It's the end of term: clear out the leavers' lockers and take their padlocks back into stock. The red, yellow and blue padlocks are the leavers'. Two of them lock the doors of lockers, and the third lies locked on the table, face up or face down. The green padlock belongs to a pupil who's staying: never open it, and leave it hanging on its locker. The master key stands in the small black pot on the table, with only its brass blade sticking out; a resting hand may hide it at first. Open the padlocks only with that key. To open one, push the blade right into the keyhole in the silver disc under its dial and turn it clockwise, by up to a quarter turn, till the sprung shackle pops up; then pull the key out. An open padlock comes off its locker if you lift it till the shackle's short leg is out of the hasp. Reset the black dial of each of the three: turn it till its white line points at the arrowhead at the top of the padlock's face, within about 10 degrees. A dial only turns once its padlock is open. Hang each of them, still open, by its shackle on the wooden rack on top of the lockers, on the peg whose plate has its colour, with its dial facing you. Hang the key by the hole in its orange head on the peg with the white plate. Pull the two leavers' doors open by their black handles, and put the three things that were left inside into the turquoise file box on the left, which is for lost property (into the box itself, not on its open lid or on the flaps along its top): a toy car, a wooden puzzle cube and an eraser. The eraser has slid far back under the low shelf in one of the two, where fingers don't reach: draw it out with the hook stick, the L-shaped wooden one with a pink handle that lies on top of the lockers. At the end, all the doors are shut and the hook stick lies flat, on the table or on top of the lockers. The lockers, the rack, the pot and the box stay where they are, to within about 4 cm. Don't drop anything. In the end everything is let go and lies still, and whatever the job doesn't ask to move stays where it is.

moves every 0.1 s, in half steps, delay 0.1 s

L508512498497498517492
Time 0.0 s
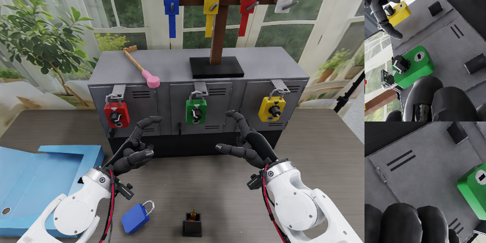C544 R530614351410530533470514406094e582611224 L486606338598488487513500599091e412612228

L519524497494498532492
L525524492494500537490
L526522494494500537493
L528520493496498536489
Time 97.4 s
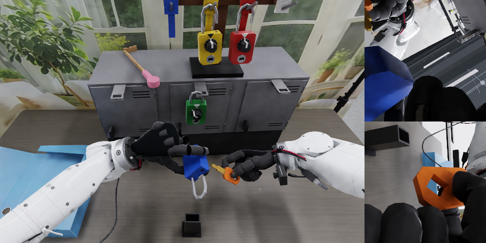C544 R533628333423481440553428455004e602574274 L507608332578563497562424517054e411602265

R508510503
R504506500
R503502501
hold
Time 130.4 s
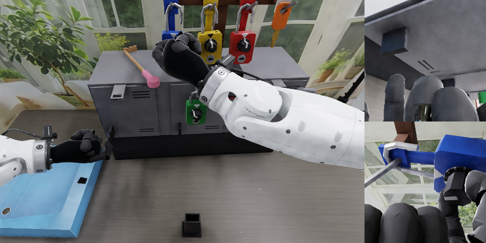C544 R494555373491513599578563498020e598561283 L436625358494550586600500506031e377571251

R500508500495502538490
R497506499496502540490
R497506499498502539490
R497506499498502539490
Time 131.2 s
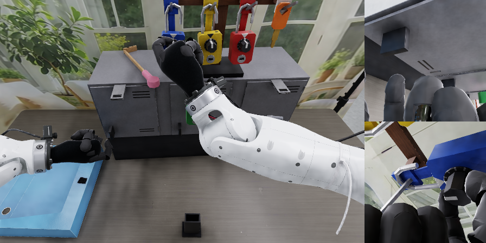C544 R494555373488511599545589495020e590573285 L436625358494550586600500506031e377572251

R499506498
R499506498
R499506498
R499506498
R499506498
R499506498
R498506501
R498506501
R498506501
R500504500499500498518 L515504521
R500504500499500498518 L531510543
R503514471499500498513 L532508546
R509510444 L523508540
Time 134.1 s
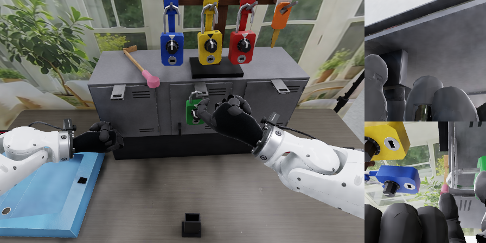C544 R522587357483528594580560497031e615564259 L442630370490550586599500511008e384579260

R536528504499496485500 L512500467500488500496
R538526508499498485500 L515500468499490498496
R541538506498494479500 L519498463499484498496
R553546511497494477500 L524498459499480498496
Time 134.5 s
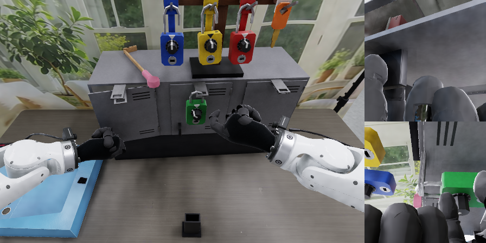C544 R530597357483533593588548499031e617562256 L444630364479549584597500524007e380578254

R536526509499496485500 L519500468499488498496
R538524512498498483500 L522500469499490498496
R545534513498494479500 L528500466499484498496
R556542517497496477500 L532500461499482498496
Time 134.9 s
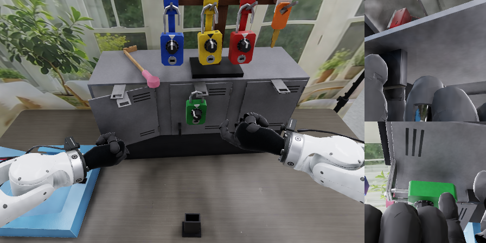C544 R538605358484538591593536501031e617561256 L447630358468549581593500536007e379577250

R539526514499498485500 L528500470499490498496
R535522516499498485500 L532500470499490498496
R544530520496496479500 L537498468499484498496
R553536525494496476500 L542498463499482498496
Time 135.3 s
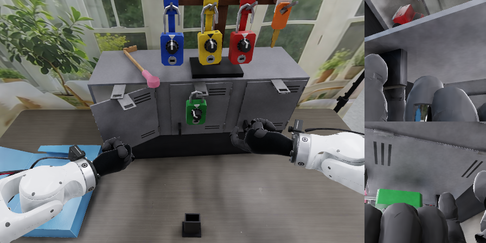C544 R547614360487543589597523503031e617560256 L450630353458549576588501548007e379579248

R536520518499498485500 L536500473499490498496
R534520519499498485500 L538500474498492496496
R544532520496494479500 L544498471498486496496
R554536526496496475500 L551498467500484496496
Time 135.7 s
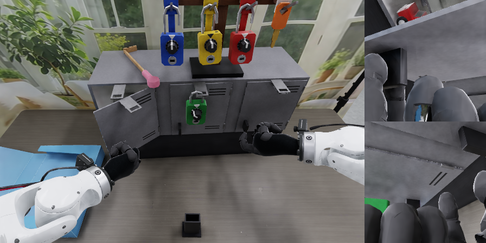C544 R556621363491548587599509505031e616561259 L454630349448549570581501559007e382584248

R535520520498498483500 L542498476500492496496
R512500510e496508502 L553498476498486496496
R501492506e499508498 L563498470499474498497
R498490505 L554498477500486496514
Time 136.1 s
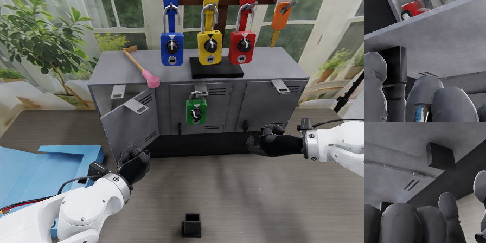C544 R562626365495551586600500506031e615562261 L461630344438548561571502571007e388592249

R498492505 L530498489499500494511
R498492505 L506498499
R498492505
R499492503
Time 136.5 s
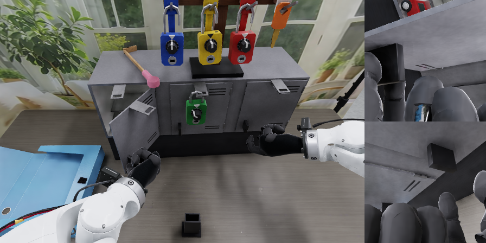C544 R562626366495551586600500506031e615562261 L466629342437549559568500573012e393597250

R499494503
L504500498499500498515
L504500498499500498515
L502500499500500500507
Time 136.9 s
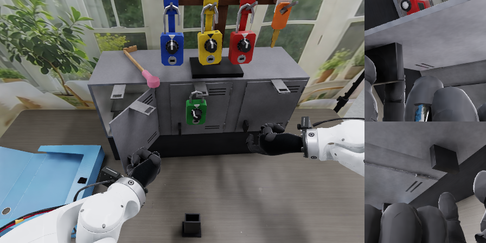C544 R562625366495550586600500506031e615562261 L466629342437550559569500573022e393597250

hold
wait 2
L523504479502506499500
L545508461503510501500
L547510460500510500500
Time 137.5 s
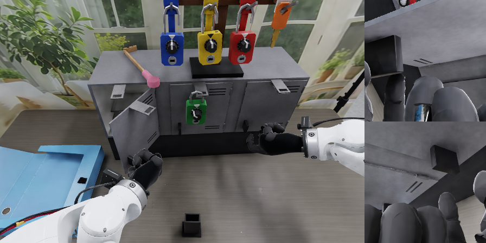C544 R562625366495550586600500506031e615562261 L469629340438549561570499571026e393597249

L518516464504522500500
L492522462510532502500
L473532460509536504494
L474528462508536503494
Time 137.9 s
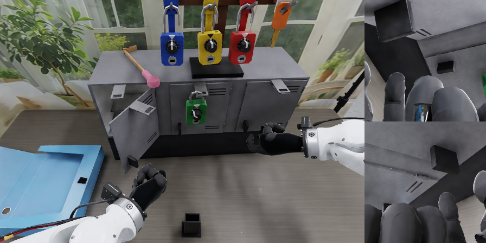C544 R562625366495550586600500506031e615562261 L472632333451545574582495557026e388592246

L460522473509536504500
L451520482507536505500
L432512499507534505495
L422504510507534505495
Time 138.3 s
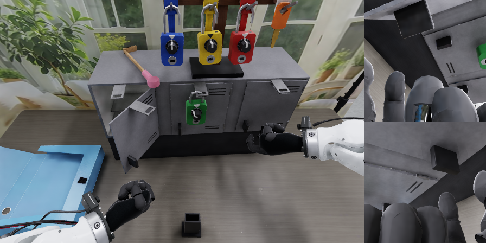C544 R562625366495550586600500506031e615562261 L466636327473540588595493532021e378578242

L445500515505518506500
L446494521505514504500
L442488523504524500500
L425490534507522505500
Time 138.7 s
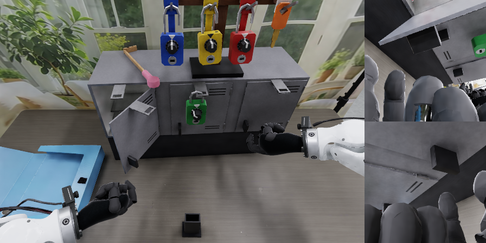C544 R562625366495550586600500506031e615562261 L455635329490537592599494513018e374569241

L431486537507522505494
L434480542506522504494
L434478547506520504500
L465474558507516505500
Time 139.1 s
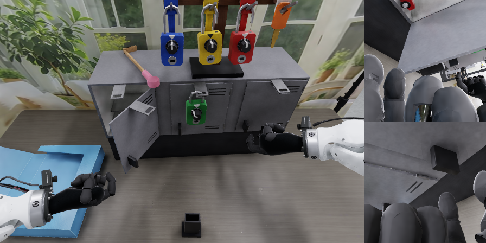C544 R562625366495550586600500506031e615562261 L443633335507534594600495495011e373566243

L491466570509514504500
L504462570510514502500
L517466563510506502500
L534468559508502503500
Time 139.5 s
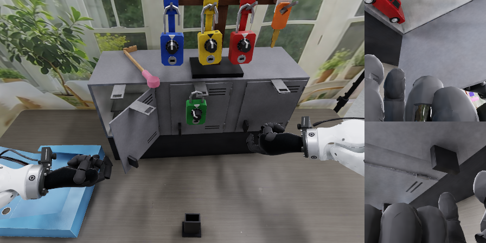C544 R562625366495550586600500506031e615562261 L441628346516530594599498483011e376571249

L542470552507502501500
L524478535
L525488505503492501500
L531496486501484502500
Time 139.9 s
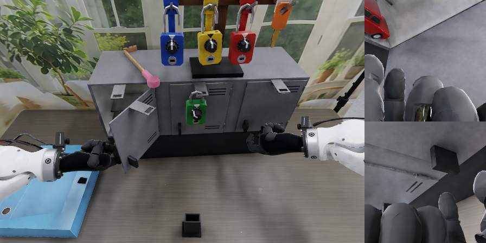C544 R562625366495550586600500506031e615562261 L448623354516526595599500484011e379574254

L539498476500488500500
L522500482
L515502486500492500500
L514502488500488500500
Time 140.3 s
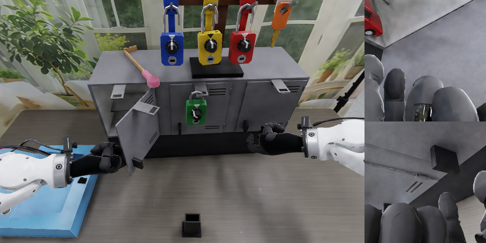C544 R562625366495550586600500506031e615562261 L454622352508525596600500492011e378574251

L520502481498492501500
L515502486498494501500
L512502487500494500500
L512504489500492500500
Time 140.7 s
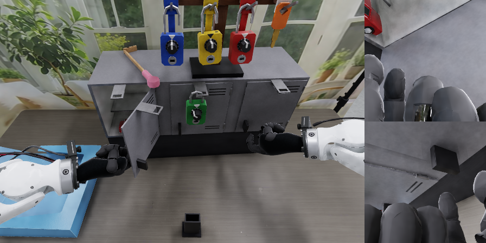C544 R562625366495550586600500506030e615562261 L457622350501526597600500499011e377573249

L513504486500492500500
L512502487
L505502493
hold
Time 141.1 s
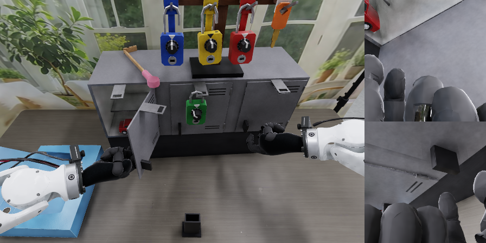C544 R562625366495550586600500506030e615562261 L459622348497525597600499503011e377573248

hold
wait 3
L517502489498482501500
L537500479500466500500
L559500466499466498500
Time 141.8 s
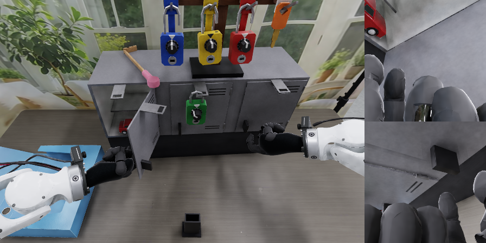C544 R562625366495550586600500506030e615562261 L459623348486525596599501514011e377575248

L562500467498466496500
L561498474498466496500
L561498478498466496500
L562498484501466497500
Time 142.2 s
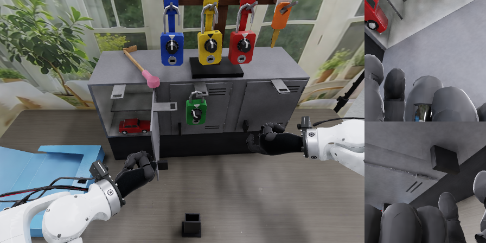C544 R562625366495550586600500506030e615562261 L470623343460525588591501541011e383585249

L563500486501466497500
L512512496498476501500
L460524505498486505500
L437526512500488509500
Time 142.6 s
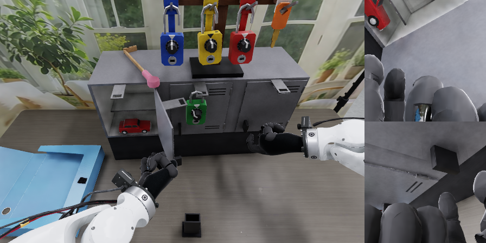C544 R562625366495550586600500506030e615562261 L475623341443525579581501558011e394597251

L448530526501486511506e495490512
L456538541500482513506e513502525
L464538543500482513500
L476524528500488509500
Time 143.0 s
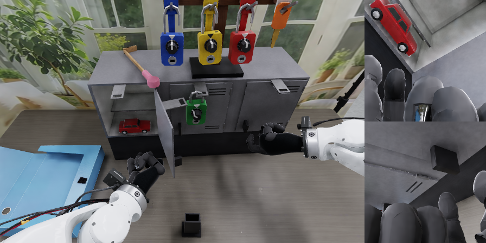C544 R562625366495550586600500506030e615562261 L465630347433519572574508567013e394596252

L479520524499490507505
L479518524500490509505
L480518523502490508500
L483512520501492506500
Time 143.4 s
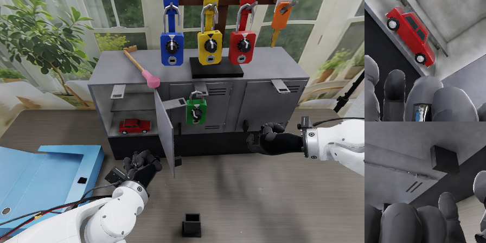C544 R562625366495550586600500506030e615562261 L460635352427515566568512572017e397598254

L488512515500494504500e506496517
L489508514e505494518
L493508513501496502500
L492508511499494503500
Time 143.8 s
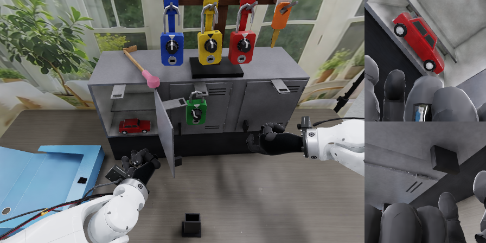C544 R562625366495550586600500506030e615562261 L458637354424512564565514575017e398598257

L494508510
L491506513499496503500
L494504510
L498500505
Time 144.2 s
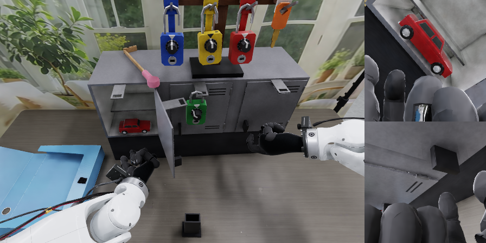C544 R562625366495550586600500506030e615562261 L456639356422511562563516576017e399599257

hold
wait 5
L496492502502492486508
L492486502503486471508
L494482501502484465510
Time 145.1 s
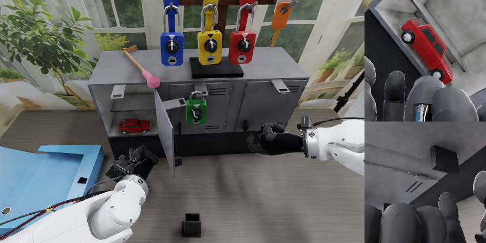C544 R562625366495550586600500506030e615562261 L455637357420516558560511579023e400600257

L495484498500484464507
L496480502500486464510
L496478502501486466508
L502474504502484465510
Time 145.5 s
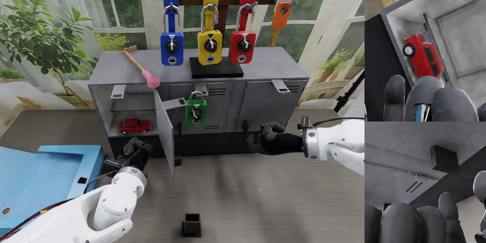C544 R562625366495550586600500506030e615562261 L454634357421536549551497586035e401602255

L507474505502484463508
L511472508500484464511
L512468510500486464508
L516466510502486463510
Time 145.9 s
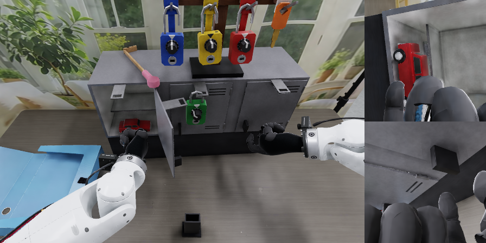C544 R562625366495550586600500506030e615562261 L455629359427556540538485591048e405604254

L515468512501484466508
L513474516500486464509
L508478521500486464507
L501484524501484466500
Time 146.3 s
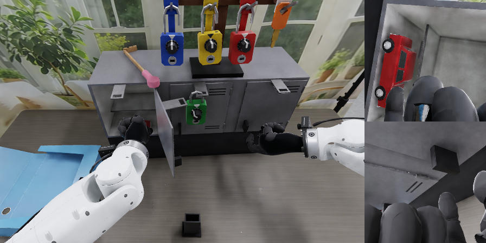C544 R562625366495550586600500506030e615562261 L458623362441574532524477595060e411607255

L499492525501484466500
L493500526500484469500
L490504525500486473500
L491506522500488478500
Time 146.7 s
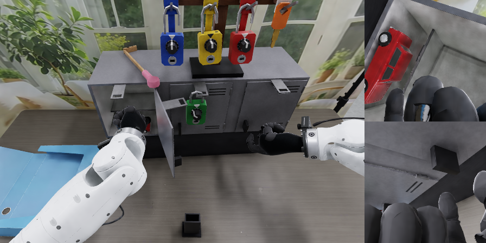C544 R562625366495550586600500506030e615562261 L458622367456586526507474596062e416609256

L495502512501494488500
L496502509502496490500
L496504511500494487500
L495506512500494487500
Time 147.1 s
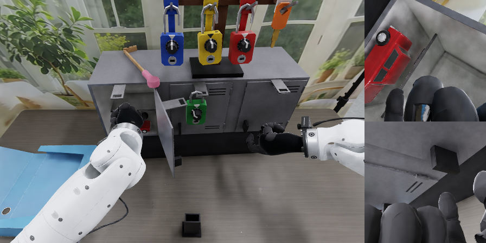C544 R562625366495550586600500506030e615562261 L457623370465590525500473596062e419610257

L496504513500494487500
L494504514500492487500
L497500508501496493500
hold
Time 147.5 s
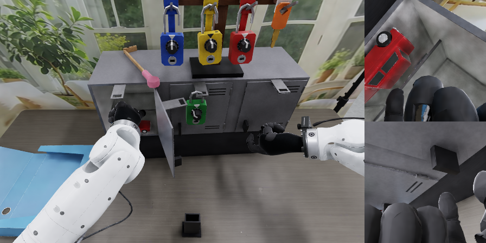C544 R562625366495550586600500506030e615562261 L456624372472593523493474596062e421611257

hold
hold
L497502521
L494504546500498500500
L492504556
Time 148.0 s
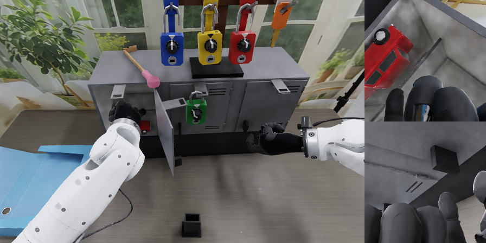C544 R562625366495550586600500506030e615562261 L456624375472593523493474596062e421610259

L493502557
L495506534
L496510511
L500532500
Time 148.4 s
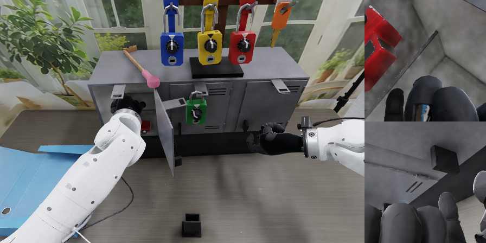C544 R562625366495550586600500506030e615562261 L455625383472593523492474596062e424608265

L501552497
L500542496498500501479
L501518497498500501479
L502502499500500500493
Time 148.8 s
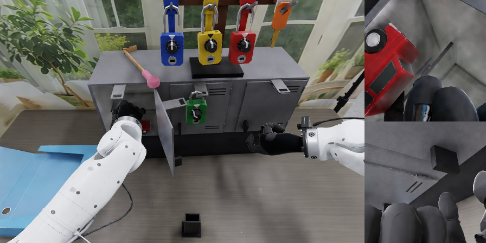C544 R562625366495550586600500506030e615562261 L454632383472593523492474596047e425609264

hold
hold
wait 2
L502502499500500500479
L502502499500500500479
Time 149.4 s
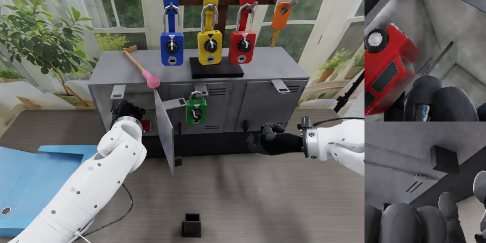C544 R562625366495550586600500506030e615562261 L455632383472593523492474596043e425609264

L500502500500500500481
L500502500500500500482
L500502500500500500482
L502484481
L502466465
L503466449
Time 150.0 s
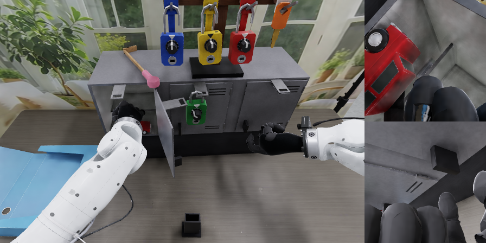C544 R562625366495550586600500506030e615562261 L455630381472594522491475596043e424609262

L503478440
L502490443
L503492467
L502492472
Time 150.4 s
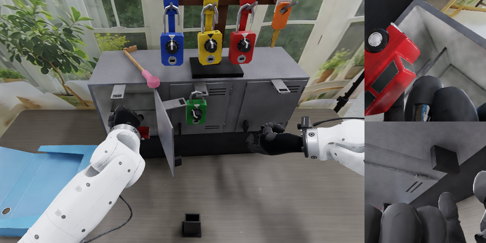C544 R562625366495550586600500506030e615562261 L456627370472593522491475596043e421611255

L501492470
L502492472
L502492477
L500492482
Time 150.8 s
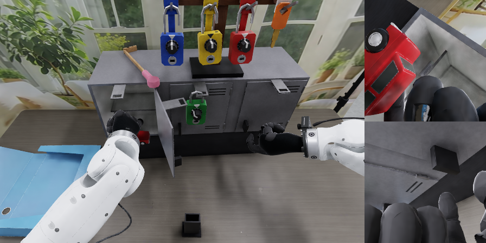C544 R562625366495550586600500506030e615562261 L456627365472593522492475596043e419612251

L501494484
L500494487
L500494487
L500494487
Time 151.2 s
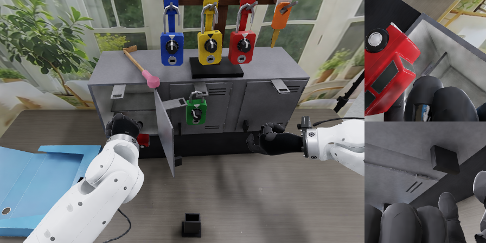C544 R562625366495550586600500506030e615562261 L456626361472593522492475596043e418612249

L499494489
L498494496
L498494501
L498496501
